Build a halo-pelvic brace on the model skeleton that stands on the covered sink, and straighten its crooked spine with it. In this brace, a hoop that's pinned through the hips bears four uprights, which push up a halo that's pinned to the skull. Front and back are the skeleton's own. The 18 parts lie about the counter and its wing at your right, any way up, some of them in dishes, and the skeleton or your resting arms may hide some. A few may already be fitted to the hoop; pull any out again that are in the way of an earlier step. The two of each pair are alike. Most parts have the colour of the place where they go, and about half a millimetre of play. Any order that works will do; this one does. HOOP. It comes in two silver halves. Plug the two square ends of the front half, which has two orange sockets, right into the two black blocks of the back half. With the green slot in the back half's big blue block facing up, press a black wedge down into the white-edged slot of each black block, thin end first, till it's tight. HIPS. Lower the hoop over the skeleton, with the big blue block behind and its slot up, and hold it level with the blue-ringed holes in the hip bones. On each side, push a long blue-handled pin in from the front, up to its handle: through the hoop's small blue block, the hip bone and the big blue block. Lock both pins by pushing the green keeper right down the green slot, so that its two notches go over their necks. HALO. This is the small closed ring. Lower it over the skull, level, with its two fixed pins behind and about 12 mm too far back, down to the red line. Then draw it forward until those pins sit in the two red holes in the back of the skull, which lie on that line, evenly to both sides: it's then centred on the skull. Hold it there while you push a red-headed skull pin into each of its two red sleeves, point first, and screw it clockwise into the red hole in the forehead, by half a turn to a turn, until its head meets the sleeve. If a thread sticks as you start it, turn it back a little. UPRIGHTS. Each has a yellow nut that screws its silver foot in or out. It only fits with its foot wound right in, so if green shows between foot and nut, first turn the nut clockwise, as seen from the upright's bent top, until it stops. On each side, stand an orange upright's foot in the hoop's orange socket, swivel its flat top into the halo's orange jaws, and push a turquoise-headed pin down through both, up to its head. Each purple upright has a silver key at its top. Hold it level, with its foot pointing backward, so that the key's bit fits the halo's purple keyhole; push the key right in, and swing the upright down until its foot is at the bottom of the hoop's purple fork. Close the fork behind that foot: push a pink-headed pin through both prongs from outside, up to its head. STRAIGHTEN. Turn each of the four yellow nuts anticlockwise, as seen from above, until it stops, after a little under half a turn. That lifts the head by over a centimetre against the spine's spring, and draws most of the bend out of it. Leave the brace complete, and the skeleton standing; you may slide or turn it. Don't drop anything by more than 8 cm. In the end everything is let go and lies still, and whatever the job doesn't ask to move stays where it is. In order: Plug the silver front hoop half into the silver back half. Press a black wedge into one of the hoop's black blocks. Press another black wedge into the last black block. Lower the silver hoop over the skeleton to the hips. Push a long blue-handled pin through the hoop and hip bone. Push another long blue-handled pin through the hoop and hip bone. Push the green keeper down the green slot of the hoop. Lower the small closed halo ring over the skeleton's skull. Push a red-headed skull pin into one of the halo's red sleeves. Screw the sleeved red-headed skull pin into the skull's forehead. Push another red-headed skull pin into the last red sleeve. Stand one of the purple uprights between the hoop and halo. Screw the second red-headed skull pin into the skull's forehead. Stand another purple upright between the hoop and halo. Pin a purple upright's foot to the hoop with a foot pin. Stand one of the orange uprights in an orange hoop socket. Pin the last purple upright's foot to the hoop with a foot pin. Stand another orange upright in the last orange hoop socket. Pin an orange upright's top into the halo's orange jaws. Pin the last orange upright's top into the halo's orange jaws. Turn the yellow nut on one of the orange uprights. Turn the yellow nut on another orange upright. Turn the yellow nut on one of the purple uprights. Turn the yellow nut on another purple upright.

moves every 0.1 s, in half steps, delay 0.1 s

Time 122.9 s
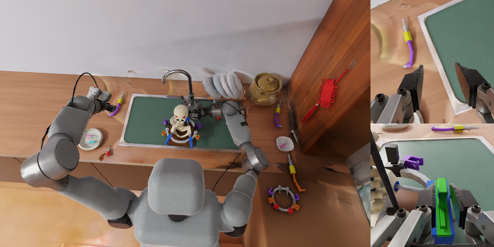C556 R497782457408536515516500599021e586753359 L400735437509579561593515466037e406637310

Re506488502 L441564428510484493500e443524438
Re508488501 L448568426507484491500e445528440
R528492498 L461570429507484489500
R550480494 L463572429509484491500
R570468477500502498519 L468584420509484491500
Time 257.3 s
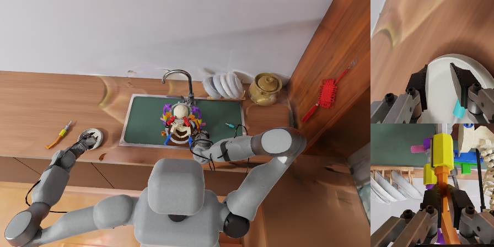C556 R520761418498559581400499498012e582652338 L360788425510558580553565446025e356718278

R500500500500520500490e480516534 L366504472491472487500
R500500500500518500490 L365504470491474487500
R500500500500508500490 L366502472491474487500
L364498474491472487500
Re517516509 L370496480493474486500e494484527
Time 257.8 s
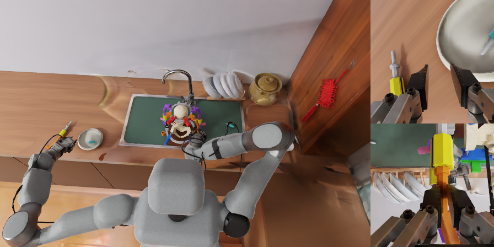C556 R520761418508559580401500510012e577654344 L328790418501565576573552455025e356715279

Re519520511 L374498479493474488500e493482535
L397512486491480493500
L420516498495484492500
L449518510498490494500
L465522509496494498500
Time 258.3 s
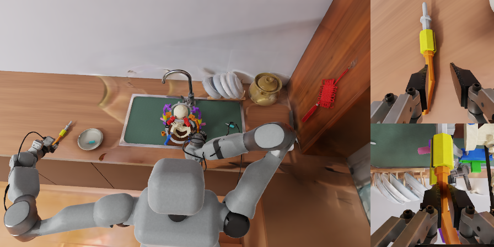C556 R520761418508559580401500510012e579656345 L304791416494568573584542467025e354714287

Re517520511 L480516507
Re519522513 L490510505
L494506500
L498504500
hold
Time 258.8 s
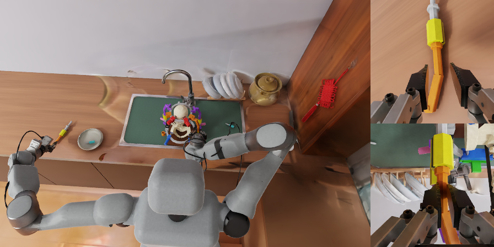C556 R520761418508559580401500510012e581658346 L300793418493569572585542468025e354714292

hold
hold
hold
hold
hold
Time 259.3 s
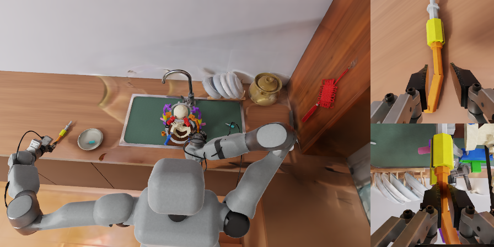C556 R520761418508559580401500510012e581658346 L300794418493570572585542468025e354714293

hold
L501508508500498500495
R500500500498502500490 L499516516500498500495
R500500502 L498528524
R500500502498504500490 L494532527
Re507512508 L492532525
R500500502e511514507 L492530523
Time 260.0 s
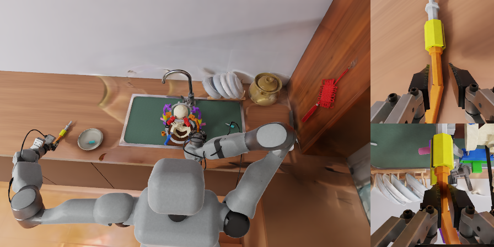C556 R520761418509560580401500512012e581659346 L300799423493569572585541468021e353715299

L491520515
L494512506
L494504500500498500485
L498502500500498500485
L498500500500500502490
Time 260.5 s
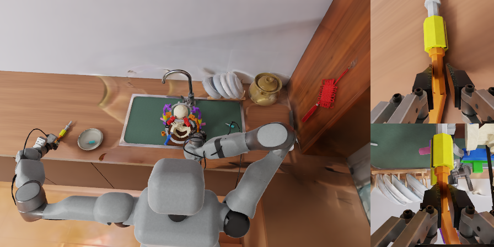C556 R520761419510560579401500512012e582660347 L299802426493570571586541469014e353716304

L500500500500500500494
L500500500500500500494
L500500500500500500494
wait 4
R500500500498500500514 L500488500
R500500500498500500513 L500474500
R500500500500500500511 L508452499502502504490
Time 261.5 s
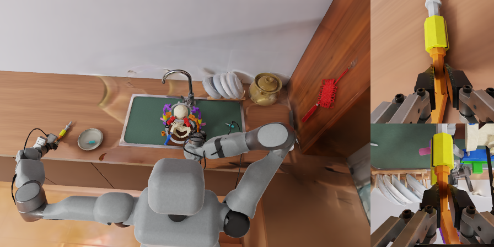C556 R520761419510560579401500512018e582660347 L299802426493570571585541468013e353716303

L516434503504504506490
L540432505505512514490
L559436508506520522490
R500496494e508508501 L575444508506522524490
R499494490e510506499 L579452506506522524490
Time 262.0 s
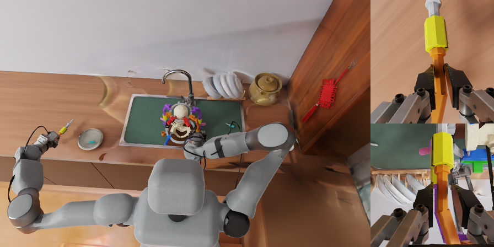C556 R520761419510560579401500512024e583660347 L306790424490569572575553461013e354714292

R498484474498504504506 L579456506506524524490
R501474460496506504506 L575458506506524524490e505480466
R517476463493516515505 L585456508508526525490e507474465
R534488467490526525500 L595458507508528531490
R550496474486538531500 L615450512515534535490
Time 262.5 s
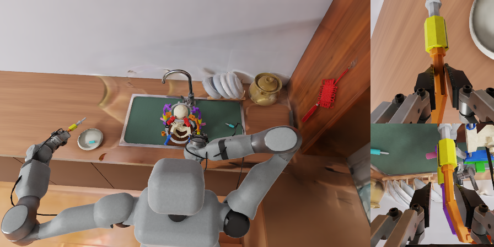C556 R523758411512565575403494522030e589661343 L324779425489562577550571450013e355711282

R554500476484542533500e563520457 L630444516519540537490
R559504490483546537500e567526455 L636446518523544540490
R566506501483546539500 L636448518525544540490e507472485
R577516516481554544500 L635456510525548544490e505466492
R582528526477558548500 L633460504526552552490
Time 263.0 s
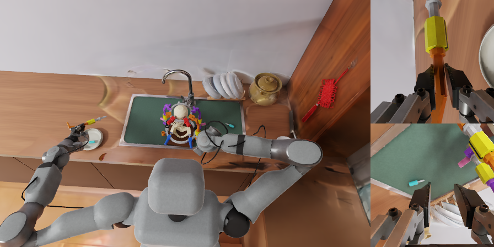C556 R538760406515581557425472560031e606670333 L355766430500543590501590457013e357707276

R587534540476562550500e557560462 L628462499528552554490
R592536545476564550500e546554467 L628460497530552554490
R590536553477560546500 L626464497528550548490
R584538556479554542500 L628466501525546542490e496486524
R579540562481550540500 L631464504525544540490e493488535
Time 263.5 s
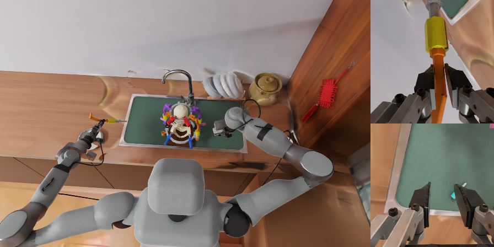C556 R559769415501595532480468593031e619685326 L387756430527525593444583494013e357704277

R577540566483550537500 L635468504523544538490
R575542571483546535500 L623470503521542535490
R570542575484542531500e487520539 L612472502520538533490
R566544577486538527500e478516550 L592476499518534529490
R564544577488534525500 L586476496516532525490
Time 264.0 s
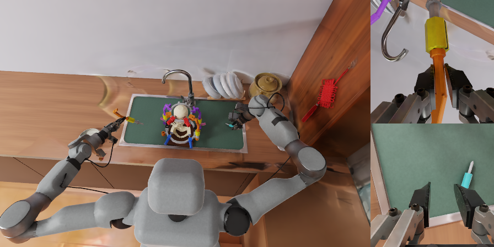C556 R574779431479596520526485596031e619694332 L418750431553522582425557533013e355705285

R553548564489528519500 L568478497516526523490e496506530
R538550553491524515500 L560480498514524521490e496504528
R515546537495514510500 L556488494510524521490
R510542525496510506500 L550486494509524519490
R503522514 L554486494510526523490
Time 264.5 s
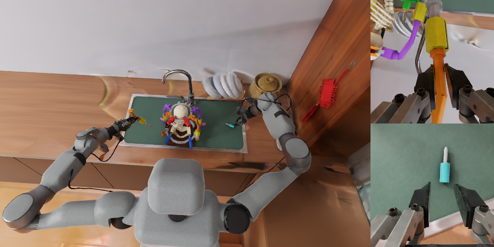C556 R582791444469594518545498589031e614700343 L435747429567526570426536557013e354709294

R503508508 L562484495510528527490
R500498504 L572478497508530529490
L574478499508530529490
L584476502507534534490
L594480503505538538490
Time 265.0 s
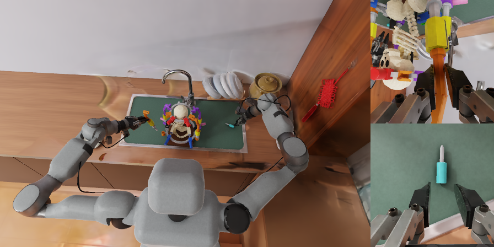C556 R583793445469593518547499588031e613702345 L451748426573544552437514577013e354716308

L587476508504532532490
L573482507504526526490
L538504505503514516490
Re496490502 L512518505503504508490
Re496490502 L498522504e500484498
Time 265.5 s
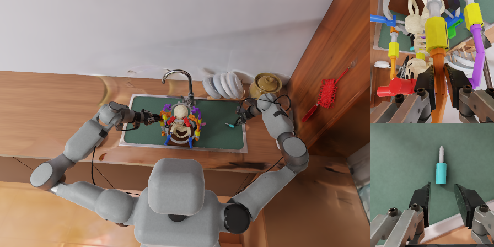C556 R582793445468593518547499588031e613702345 L468747427571560536455499589013e359718331

L502512500e500482498
hold
L498496502
L498494502
L498494502
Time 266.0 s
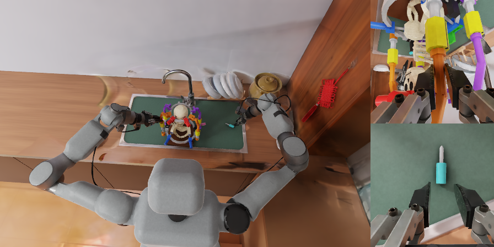C556 R583793445469593518547499588031e612701345 L468750427571561536455499589013e359716331

L498496502
hold
hold
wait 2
R494516504 L498508500498502500490
R490532507 L498518498496502500490
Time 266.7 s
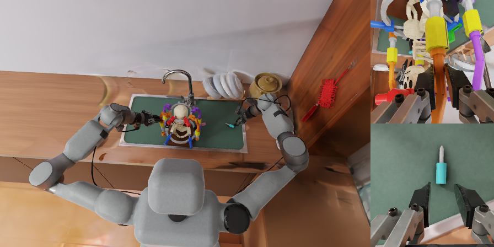C556 R582793445469593518547498588031e612701345 L468750427571560536455499589013e359716330

R486542505498502500500 L498526500
R488540505 L502528498
R494524504 L502522498
R496522502498502498500 L500522498
R494522506 L500526498e498488496
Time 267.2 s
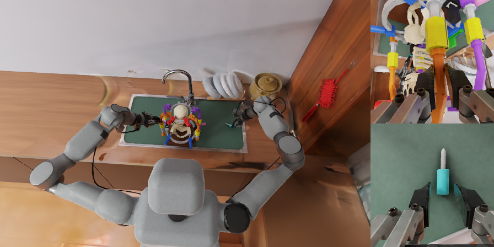C556 R580800447469593518547499588031e610704348 L468754427571561535455500590013e359716330

R492524503 L500526498e498486496
R496518500 L500516498
R500508500 L500514498
L500514498
L500516498
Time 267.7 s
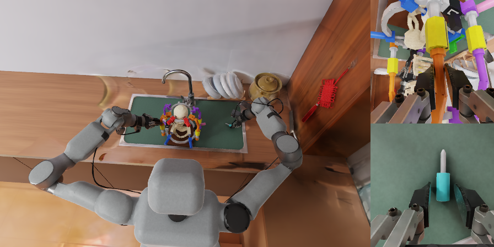C556 R579804448470594518548499588031e609705349 L468758427571561535455500590013e359715330

L500518498
L500518498
L500516498
R500502500498500500476 L500512498e500490498
R500502500498500500476 L500508498e500490498
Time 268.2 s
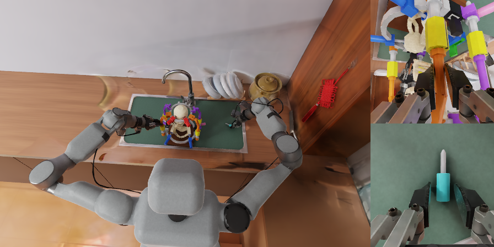C556 R579804448470594517548499588027e609706349 L468761427571561535455500589013e359715330

R500500500500500500484
R502500500500500500493
R500500500500500500493
R500500500500500500493
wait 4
R500486500 L500500500500496500490
R500474500 L500500500500494500490
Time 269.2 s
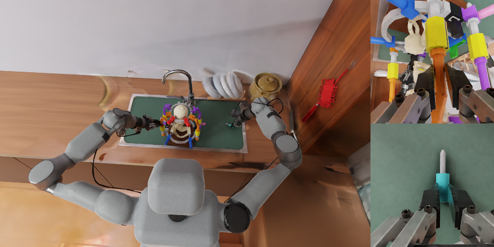C556 R578804448470594517548499588014e609705349 L468761427571561536455500589013e359714330

R502442500504496498490 L500500498500488498490
R504420498506492494490 L500500500500480498490
R502410494515482487490 L502502496500478500490
R499416488521474480490 L502502496500480500490
R497428480522468478490 L502502496500480500490
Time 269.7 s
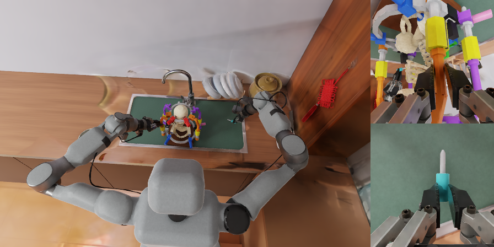C556 R580788447475594521539490591014e612697344 L467761427565561546442500582013e358714327

R493434482524466476490 L502502496500480500490
R489438481524466476490 L502502496500480500490
R482440479524464476490 L502502496500478500490e500488500
R476442480526464476490 L502502496500478500490e502486504
R472446480526464476490 L504500496500480502490
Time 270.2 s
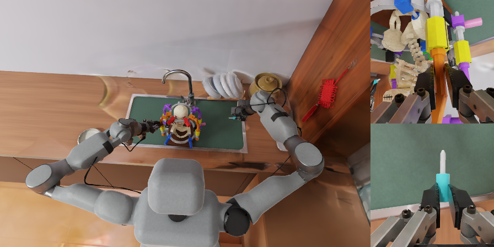C556 R579772443487592536506464593014e617689332 L467761427555560558427501568013e358714326

R466448480524464478490 L504500496500480502490
R464450481524466478490 L504500496500480502490
R463450483524466476490 L504500496500480500490
R458452481524466476490 L504500498500480500490
R456452481524466476490 L504500498500480500490
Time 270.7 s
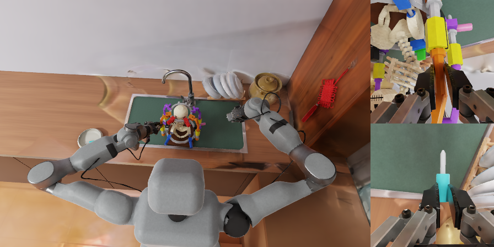C556 R572760439493584553469448579014e621685321 L467761427542561567415501553013e359713330

R456454479524466476490 L504500496500480500490
R452454481524464476490 L504500496500480500490
R452456481524464476490 L504500496500480502490
R452456481524466478490 L504500498500480502490
R451458482524466478490 L504500498500478500490
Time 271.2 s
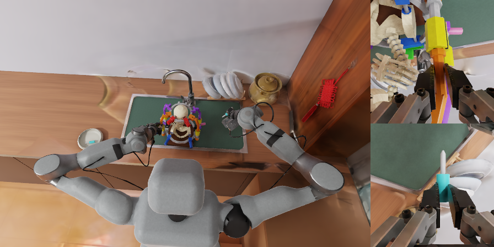C556 R562748435492572568436444552014e623684314 L467761427528561574406500535013e363712339

R449458482524466476490 L504500498500478500490
R446460480524466476490 L504500496500480500490
R436456481528462474490 L504500498500486500490
R430454479530458472490 L504502498500492500490
R406450473536450465490 L504502498
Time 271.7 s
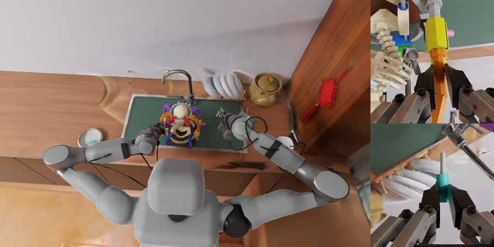C556 R548737432483557580413454514014e624685309 L467761427515560578402500519013e368711348

R388446472541444461490e492478497 L504502498
R378458471537446463490e483466513
R384466475532454466490
R402478479526462472490 Le502486500
R415486484522468476490 Le502484500
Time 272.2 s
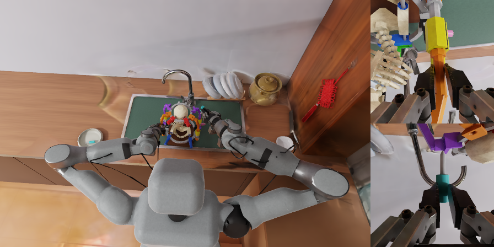C556 R521725426461539584408487463014e622679311 L467761427514560579402500517013e369710349

R449510490513480487490
R471524494506490494490
R490526497
R494516498
R498506500
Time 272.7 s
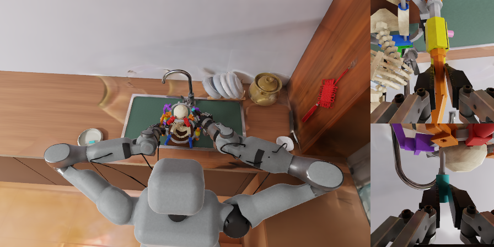C556 R511727425454536581413499451014e619676316 L467761427514560578402500517013e369709349

hold
hold
hold
R500504500504498500490 L500500500500502500514
R500508498 L500500500500502500513
R500514496500500502490 L496500500500500502510
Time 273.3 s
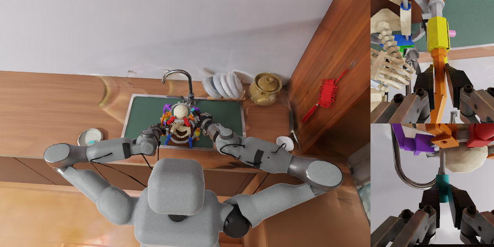C556 R511728425454535582413501451014e619676316 L468761427515560578402501519018e369709349

R500512498502500502490 L494500500
R502512498 L496500500
R502514498
R500512500 Le502486500
R502512500 Le502484500
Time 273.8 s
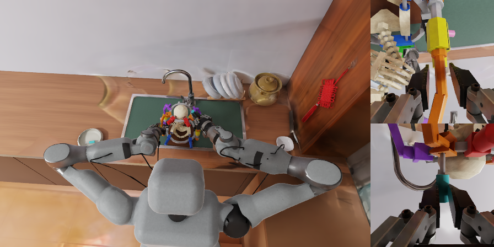C556 R511731424453533582413501450014e619678317 L467761427515560578402500518024e369708349

R500510500
R500508498
R500508498
R500506498
R500506498
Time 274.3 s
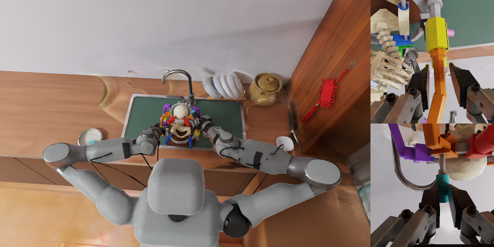C556 R511731424453533582413501451015e619678317 L467761427514560578402500518024e369707349

R500506498
R500506498
R500506498
R500506498
R500506498
R500506498
R500506498
R500506498
R500502498
R500498498500500502490
R502494498
R502488498
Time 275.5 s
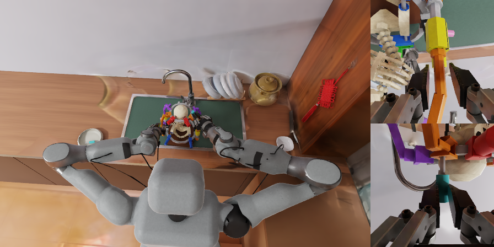C556 R511732424453533582413500451015e619678317 L467761427514560578402500518024e369707349

R500486500
R500488500
R500490502
R500490502
R500490502
R500490502
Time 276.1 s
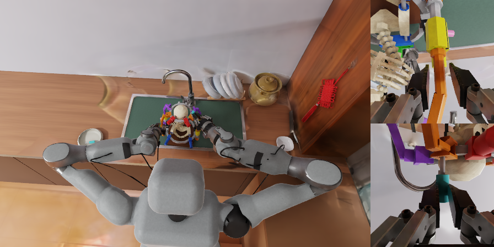C556 R511731424453533582413500451015e619678317 L467761427514560578402500518024e369707349

R500492500
R500496500
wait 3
R500502502
R500506502
R500508502498500500490
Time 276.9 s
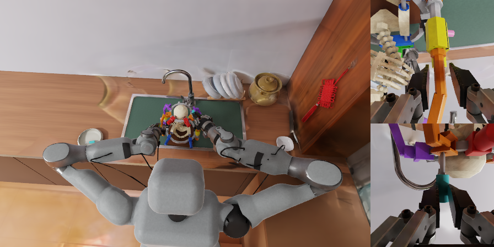C556 R511730424453532582413500451015e619678316 L467761427514560578402500518024e369707349

R500510500496500498490
R500510500
R498508500
R500506500
R500504500
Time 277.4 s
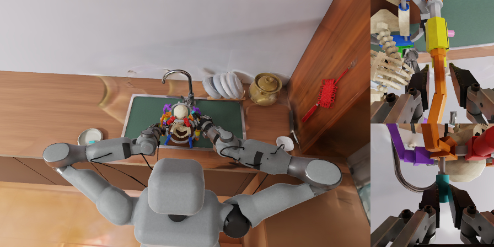C556 R511732424453534582413499451015e619678317 L467761427514560578402500518024e369707349

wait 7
R500502500 L495492490500498498500
L491486481
R500504500 L474476470500492496507
R500506502 L459472463497486492507
R500508500 L433478467495474486505
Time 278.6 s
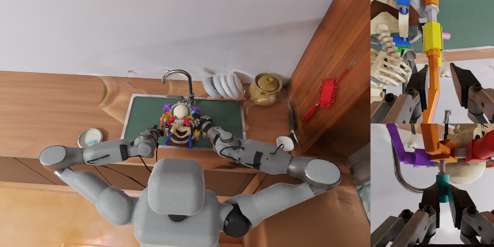C556 R511733424453534582413500451015e619678317 L464759422513562578401503514027e367707344

R502508500 L410486473493464480500
R500506498 L398494477492462479500
R500508500 L394496480490460477500
R498508500 L392500482488460477500
R498508500 L391500488490460479500
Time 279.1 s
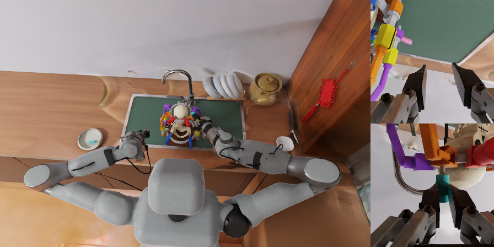C556 R511734424453534582413500451015e619678318 L441758414501568574404521482030e358710326

R500506500 L397504494489464481500
R500508500 L409504495489468481500
R500508498 L426502499493474486500
R500508498 L442502500493478490500
R500504498 L454506499493482490500
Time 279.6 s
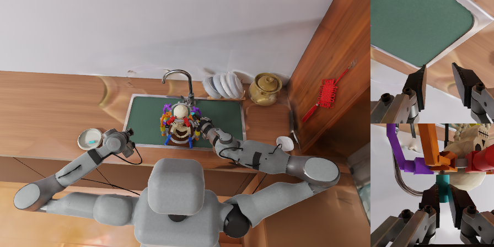C556 R511736424453534582413500451015e619679319 L420760412493575566416531455030e354714310

R500504500 L452504502495484490500
R500504500 L448506502493482490500
R502504500 L444506502491480491500
R500506500 L426512503487472487500
R500508500 L410516503483466483500
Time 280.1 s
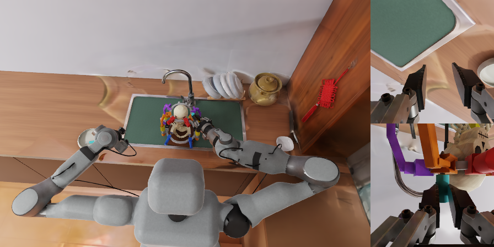C556 R511736424453534582413500451015e619679319 L408762412490581558428534440030e353716305

R500506500 L414516504485468483500
R500506500 L426514505487472487500
R500506500 L438514505487476489500
R500506498 L446514504487478491500
R500506498 L444518504485478491500
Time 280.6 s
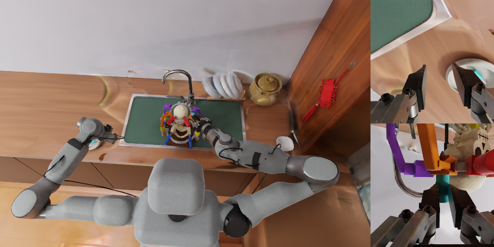C556 R511737424453533582413500451015e619679319 L391766413488589545449533421030e353716305

R500506498 L440522506485476489500
R500506498 L423532510479466488500
R500504498 L407540511473456484500
R500504500 L405542515471454484500
R500504500 L405540519471454486500
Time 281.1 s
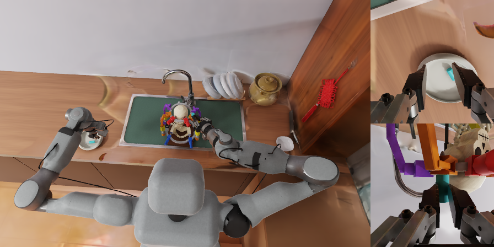C556 R511737424453533582413500451015e619679319 L375773415490596524477522405030e355713312

R500504500 L413536520471454490500
R500504500 L419540518471456490500
R500504498 L433544515477464494500
R500504500 L442552508482470495500
R500504500 L466550501488480497500
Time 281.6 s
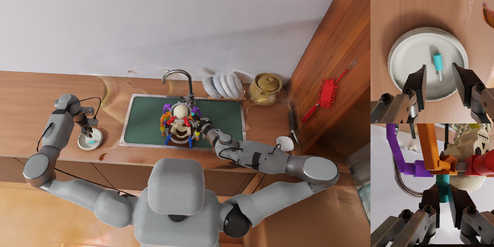C556 R511737424453533582413500451015e619679319 L359783420496600500512500401030e360701330

R500504500 L476544500492488499500
R500504498 L488530499496494498500e511486519
R502504498 L490518497e509480513
R500504500 L488504495
R500504500 L494500498
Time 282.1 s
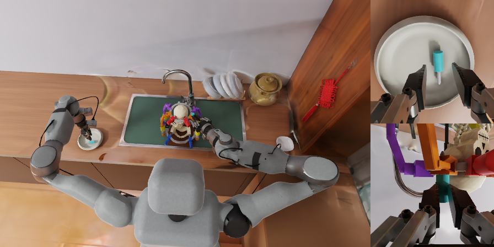C556 R511737424453533582413500451015e619679320 L355791420498600495519495402030e363700336

R502504498
R502504498
R500504500
R500504500
R500504498
R500504498
R500504500
R502504500
R502504498
R500504498
R500504500
R500502500 L500512500
R500502500 L500526498502500500500
R500500500498500500514 L499540492502502500500
R500500500498500500513 L497546488502502500500
